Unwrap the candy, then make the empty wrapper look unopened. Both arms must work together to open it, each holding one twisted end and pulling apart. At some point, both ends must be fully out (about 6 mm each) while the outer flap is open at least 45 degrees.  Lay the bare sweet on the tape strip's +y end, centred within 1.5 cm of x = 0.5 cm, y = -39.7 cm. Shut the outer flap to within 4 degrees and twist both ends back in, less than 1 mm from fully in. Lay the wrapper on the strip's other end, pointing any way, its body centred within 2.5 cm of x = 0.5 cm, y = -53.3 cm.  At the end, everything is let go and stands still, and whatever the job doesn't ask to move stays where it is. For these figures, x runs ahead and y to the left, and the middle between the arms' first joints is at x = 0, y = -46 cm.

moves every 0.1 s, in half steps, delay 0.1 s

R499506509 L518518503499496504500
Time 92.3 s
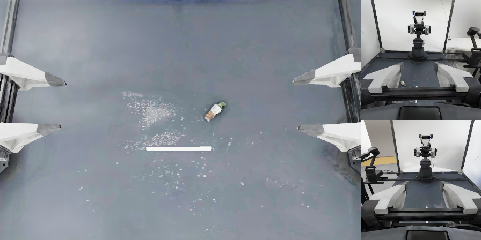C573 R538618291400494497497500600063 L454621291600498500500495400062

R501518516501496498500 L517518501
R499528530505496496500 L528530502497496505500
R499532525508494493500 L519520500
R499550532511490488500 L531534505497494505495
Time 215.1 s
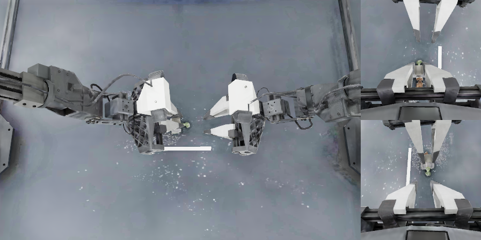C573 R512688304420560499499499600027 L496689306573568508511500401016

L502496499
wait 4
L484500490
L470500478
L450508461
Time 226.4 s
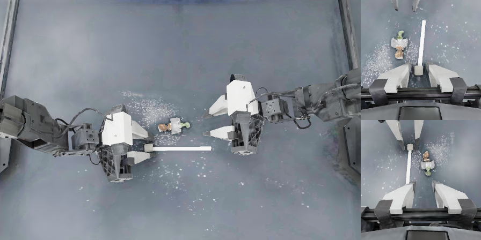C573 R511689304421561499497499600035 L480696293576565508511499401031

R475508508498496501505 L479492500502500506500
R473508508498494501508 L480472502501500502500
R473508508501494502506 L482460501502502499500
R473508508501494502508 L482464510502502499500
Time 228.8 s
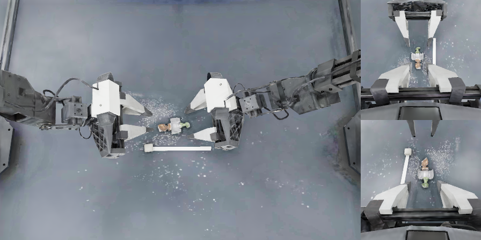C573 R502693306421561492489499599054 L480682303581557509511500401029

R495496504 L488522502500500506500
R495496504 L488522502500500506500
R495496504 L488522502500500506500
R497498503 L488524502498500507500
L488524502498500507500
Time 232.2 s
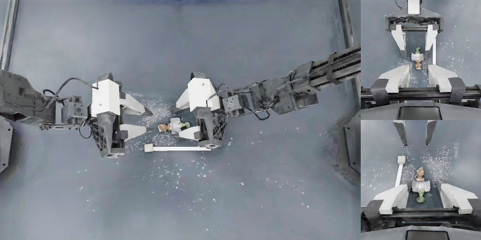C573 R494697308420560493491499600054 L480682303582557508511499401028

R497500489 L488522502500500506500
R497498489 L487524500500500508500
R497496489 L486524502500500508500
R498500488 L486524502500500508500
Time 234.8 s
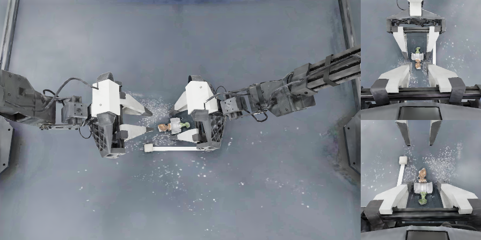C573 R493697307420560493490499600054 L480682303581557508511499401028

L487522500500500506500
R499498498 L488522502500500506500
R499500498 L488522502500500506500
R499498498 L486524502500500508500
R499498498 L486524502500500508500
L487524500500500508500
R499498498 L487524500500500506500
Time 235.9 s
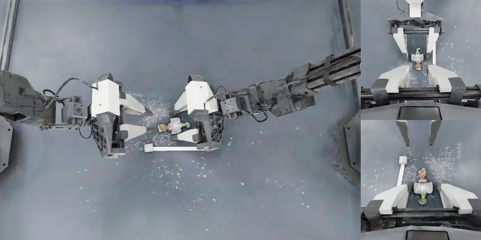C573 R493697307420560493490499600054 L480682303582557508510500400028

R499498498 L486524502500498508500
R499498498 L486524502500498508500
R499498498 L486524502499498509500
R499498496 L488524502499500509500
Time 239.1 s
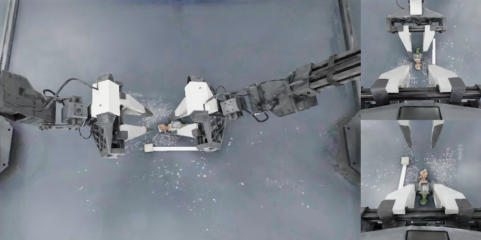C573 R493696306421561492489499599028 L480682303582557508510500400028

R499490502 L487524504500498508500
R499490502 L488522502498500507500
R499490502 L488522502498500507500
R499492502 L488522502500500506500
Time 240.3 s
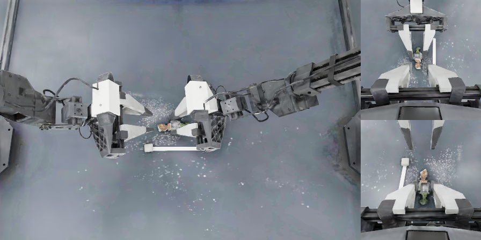C573 R493695306421561492490499599028 L480682303581557508510500401028

L488522502500500506500
L486524502500500508500
L488522502500500506500
L486524502498498507500
L489522503498498507500
L489524503500498508500
L486524502499498509500
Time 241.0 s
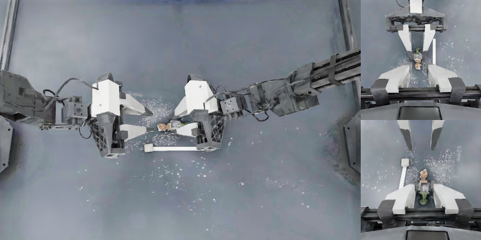C573 R493695306421561492490499599028 L480682303582557508510500401028

L488522502500500506500
L488522502500500506500
L490520501500500506500
L488522502498500507500
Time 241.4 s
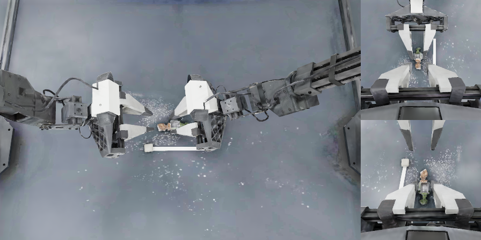C573 R493695306421561492490499599028 L480682303582557508510500401028

L486524502498500507500
L486524502500500508500
L487524504500498508500
L487524504500498508500
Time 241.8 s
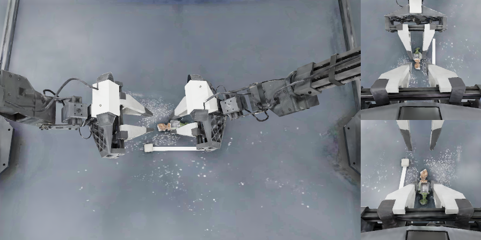C573 R493695306421561492490499599028 L480682303582557508510500400028

L488522502500498506500
L487522500498500507500
L487524500498500507500
L488524502500500506500
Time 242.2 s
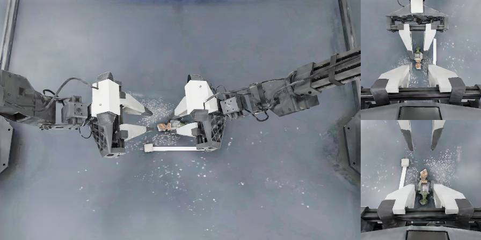C573 R493695306421561492490499599028 L480682303582557508510500401028

L488524502500500506500
L486524502499500509500
L486526502499500509500
L486524502500498508500
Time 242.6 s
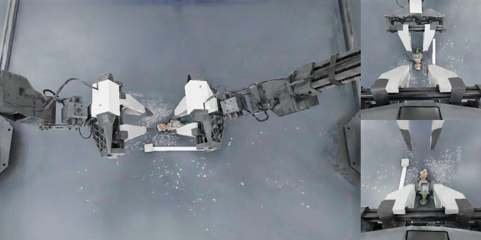C573 R493695306421561492490499599028 L480682303582557508510500400028

L487522504500498506500
L489522503500498506500
L487524500500500506500
L488524502500500506500
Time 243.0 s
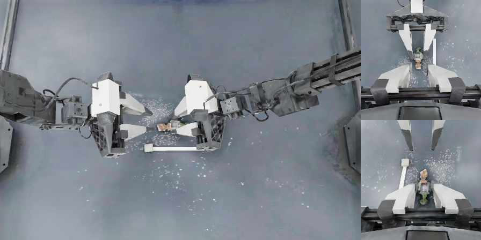C573 R493695306421561492490499599028 L480682303582557509511500401028

L487524500499500509500
L485526500499500509500
L486524502500500508500
L488522502500500506500
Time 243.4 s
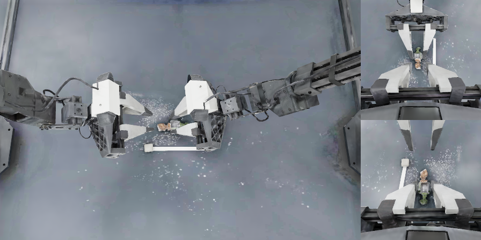C573 R493695306421561492490499599028 L480682303582557508510500401028

L488522502500500506500
R500504500 L488522502500500506500
R500508500 L488524502498500507500
R500508500500500500511 L486524502499500509500
R500508500500500500511 L487524504500498508500
R502508499500500500507 L487524504500498506500
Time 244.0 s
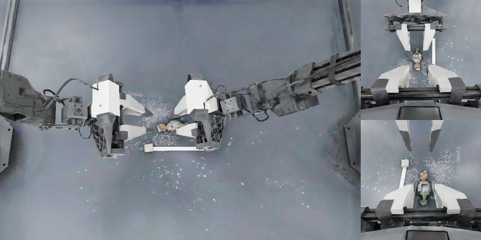C573 R493694306420560493490499600037 L480682303581557508510500400028

R502510499 L488522502500498506500
R504512499 L488524502498500507500
R504512499 L486524502499500509500
R504516499 L488522502500500506500
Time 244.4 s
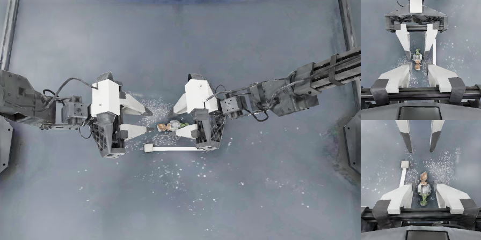C573 R493694306420559493490499600038 L480682303582557508510500400028

R504522499 L487524504500498508500
R506526498 L487524504500498506500
R506526498 L486524502500500508500
R506522498 L485524500500500508500
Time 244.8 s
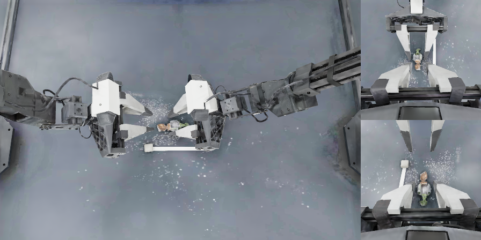C573 R492695306419559493490499600038 L480682303582557508511500401028

R506520498 L485524500500500508500
R506518498 L488522502500500506500
R506518500 L487524500498500507500
R504514499 L487524500498500507500
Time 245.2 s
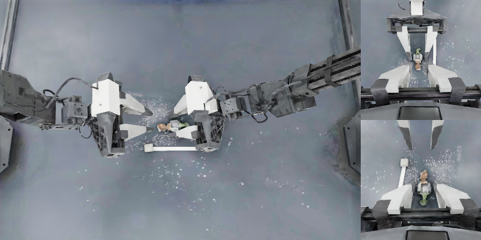C573 R493697306420559493490499600038 L480682303582557508510500401028

R502508499 L486524502500500508500
R502506499 L486524502500500508500
R502506499 L486524502499498509500
R502504499 L486524502500500508500
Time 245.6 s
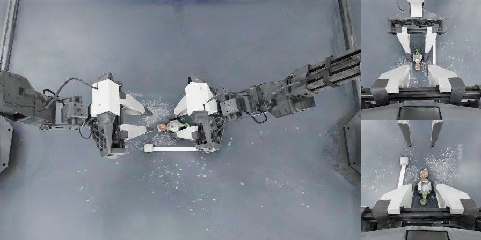C573 R493697306420560493490499600038 L480682303582557508510500401028

R502504499 L488522502500500506500
R502506499 L488522502500500506500
R502504499 L488522502500500506500
R502504499 L488522502500500506500
R502504499 L486524502500500508500
R502506499 L486524502500500508500
R502504499 L486524502500500508500
R502506499 L488524502498498507500
R502508499 L488522502500500506500
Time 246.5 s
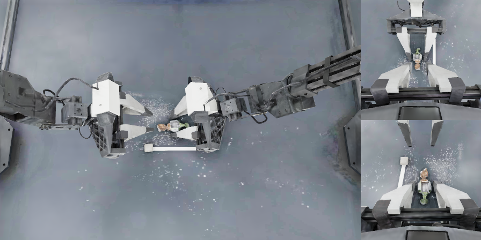C573 R493697306420560493490499600038 L480682303581557508510500401028

R502508499 L488520502500500506500
R502506499 L490518501
L489518503500498506500
R502504499 L489518503
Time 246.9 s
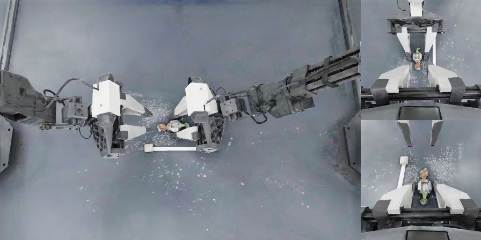C573 R493698306420560493490499600038 L480682303581558508510500401028

R502504499 L490516503
L489518499
R502504499 L490518501
R502504499 L489518499
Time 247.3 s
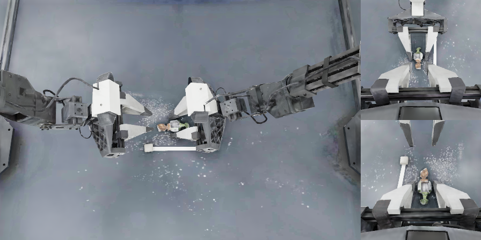C573 R493698306420560493490499600038 L480683304581558509511500401028

R502504499 L489518499
L489518499
L491516499
R502504501 L489518499
L489518499
R502504499499500498494 L489518499
R502502499499500498494 L490516501
R502502499500500500488 L491516499
R501502502500500500488 L491516499
R501502504499500498488 L489518499
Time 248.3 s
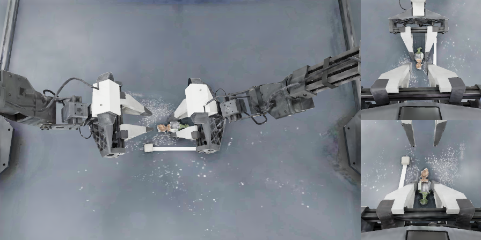C573 R493698306420559492490499599029 L480683304581558509511500401028

R503504503499500498488 L489518499
R501502504500500500494 L489518499
R504504505499500498494 L489518499
R501502504500500500494 L491516499
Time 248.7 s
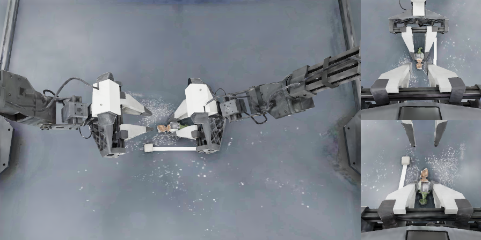C573 R493698306420559492489499599027 L480683304581558509511500401028

R503504503499502498504 L492514500
R501502504 L493510498
R503504503 L493510498
R501502504 L496508499
R503504503 L496508499
R501504504 L496508499
R501502504 L496508499
R501504504 L494508500
R501502504 L494508500
R503504503 L496508499
R503504503 L496508499
R501502504 L496508499
R501502504 L496508499
L496508499
R503504503 L496506499
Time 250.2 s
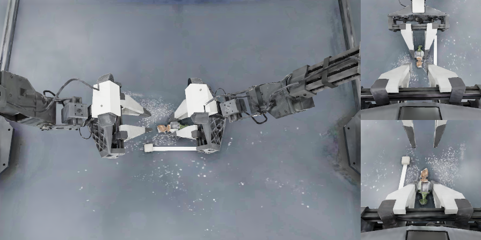C573 R493698306420559491489499599027 L479684304580559509511500401028

R503500503 L496506499
R503496503 L496506499
R501496504 L496506499
R501496504 L496506499
R501498504 L496508499
R501496502 L496506499
R501496502 L496506499
R501496504 L496506501
R501496504 L498504499
R501496504 L496506499
R501496502 L496506499
R501498504 L496506499
L496506501
R499496504 L496506499
R499496504 L496506501
R501498504 L498504501
R499496502 L496506499
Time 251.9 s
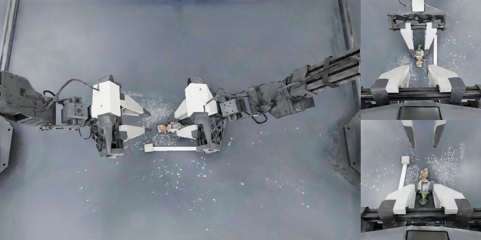C573 R493698306421560492489500599027 L479684303580559509511500401028

R501496502 L496506499
R499496504 L498504499
R501494504 L498504499
R501490504 L498504499
R499490504 L498504501
R499490502 L498504501
R499490502 L498504501
R499490502
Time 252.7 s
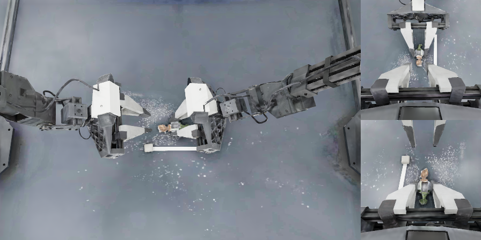C573 R493698306421561492489500599026 L478685303580560509511500401028

R497490505 L498504499
R497490505
R499490502
R499490502
R497490505
R497490503
R499490502
R497490503
R499490502
R499486504
R497482503
R499484502
R497486503501500504504
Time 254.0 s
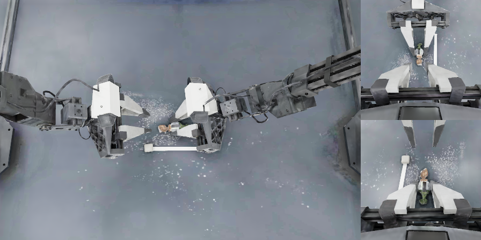C573 R494697306421561492489500599024 L478685303580560509511500401028

R497486503501500504504
R496484501
R497486503499502504504
R497484503
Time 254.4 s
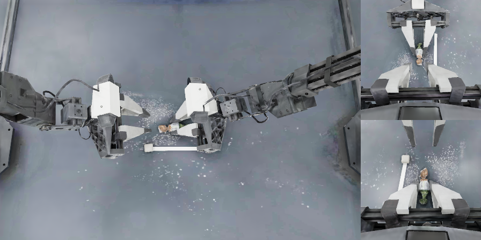C573 R494697306422562492489500599021 L478685303580560509511500401028

R496484501
R496484501
R496486501
R497484503
R497486503
R497486503
R496486501
R496486501
R497484503
R496486501
R496486501
R496488501
R497472503503500503500 L501492502494502500500
R498458501505500503500 L501482502489502499500
R498438501513502502500 L500468508482502497500
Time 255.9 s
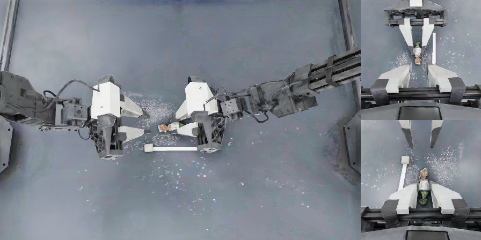C573 R494696306421561492490499599021 L478685303579561506510498400028

R499428498521502502500 L505458509478502496500
R501420489528502502500 L507454510475504495495
R502420485526502503500 L514454510477506494495
R502442485516504504500 L514460510488506493500
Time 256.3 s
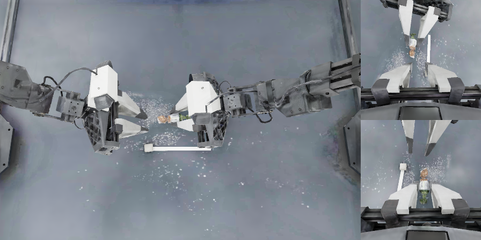C573 R494685308421561502491484598021 L477681302579561495509480402026

R503454489513506502500 L516466512488506493500
R503458491516504504500 L520466511484504495500
R502456487513504502500 L520466511483504493500
R502462487518506503500 L522472512481504493500
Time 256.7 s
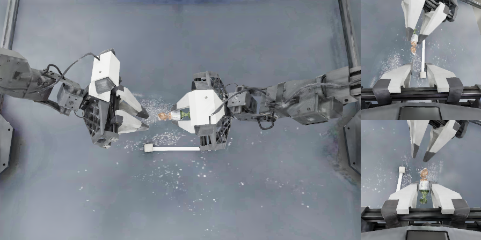C573 R495676307421560512491470595021 L478677302579559484506467406024

R503470489520508502500 L522476512477504494500
R501476489512508505500 L521482513484502496500
R501488491512508505500 L521488513484502496494
R502498493520506504500 L524490509480502496494
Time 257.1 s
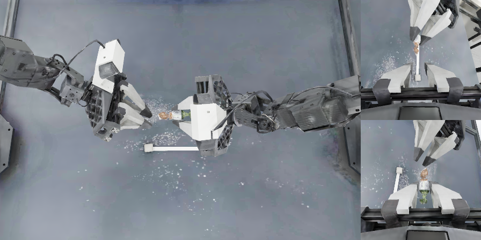C573 R495673306421557521494459591021 L480675302579556475503456410022

R500504492522504504500 L524492511482502495495
R500514492519502500500 L524492516486500494500
R500518494512502498500 L519494513491500497500
R501512496506500498500 L514492512495498497500
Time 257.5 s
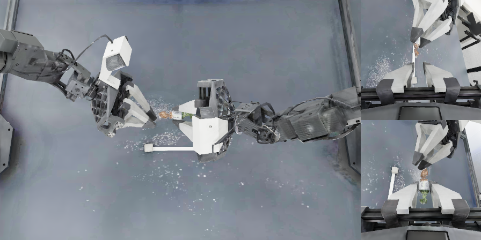C573 R495673306420553529497449586021 L482676301579552468501447415018

R500510494 L512490513
R498508494 L513488515
R498506492 L510490514
R498506494 L512490513
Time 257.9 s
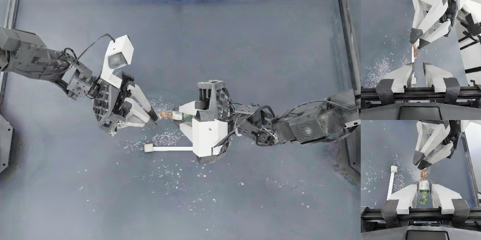C573 R495674306421553530497447585021 L482676301579552467501445416018

R498506494 L510488514
R498506494 L510490514
R498506494 L510488514501496496500
R498506494 L510488514
R498502494 L510488514
R498502494 L510490514
R498502494 L510490514
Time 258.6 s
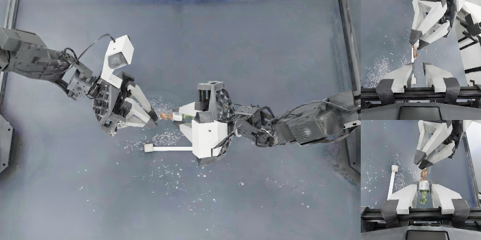C573 R495674306421553530496447585021 L483676301579552467501445416018

L510490514
L508490514
L510490514
L510490514
L513492517
L518492519
L523492522
L525492522
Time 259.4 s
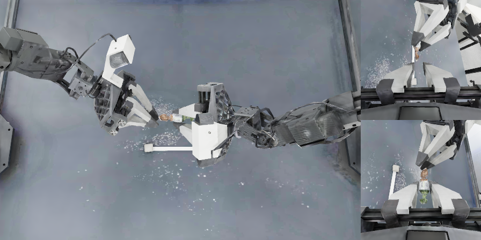C573 R495675305421553529496447585021 L483676302579552467501445416018

L525492520
L525490520501496496500
L524490518501496498500
L519488515501496498500
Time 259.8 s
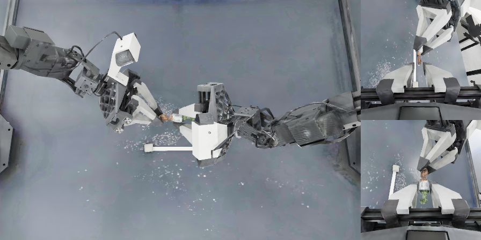C573 R495675305421553529496447585021 L486676303579552467500445416018

L514488512
L511490509
L512488511
L512488511
L511490509
L511488509
L511490509
L511488509
L511488509
L511490509
L512488511
L512488511
L511490509
L511490509
L514488510
L516484510501496496500
L517484507
L517484507
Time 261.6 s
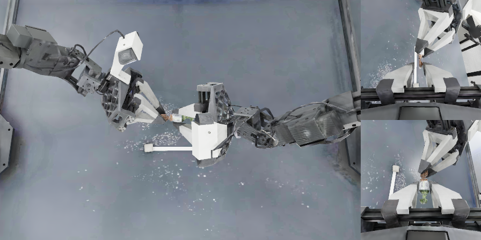C573 R495675305421553529496447585021 L487676304579552467501445416018

L517484507
L514484506
L514486504
L512486505
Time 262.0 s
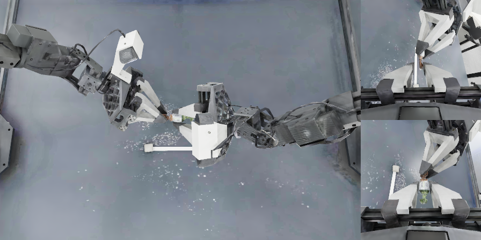C573 R495675305421553529496447585021 L487676304579552468502445416018

L512486507
L512486507
L512486507
L512486507
L512486507
L510488505
L507492504
L507492502
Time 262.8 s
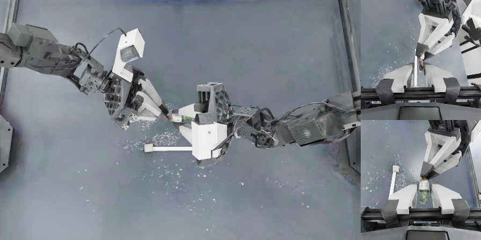C573 R495675305421553529496447585021 L488675305580551468502445416018

L504492501
L504494501
L504494501
L504494501
L504494501
L504494501
L502494501
L502496501
L502496501
L502496501
L502496501
L502496501
L502494501
hold
L502496499
hold
L499498498
L497500497
L494504494
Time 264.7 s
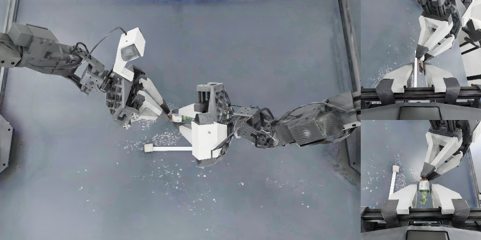C573 R495675305421553529496447585021 L489675305580551469502445416018

L491506490
L489508491
L489508491
L490506495
